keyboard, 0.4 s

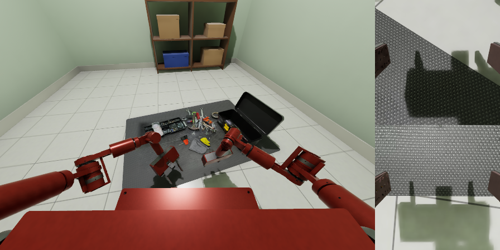R 160 729 377, -6 98 20, 95 -1 32, 94. L -70 735 295, 44 83 -35, -62 0 -78, 94. Base. Camera 822, 0 71 71, 100 0 0

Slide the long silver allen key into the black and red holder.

B 18 10 -1.1
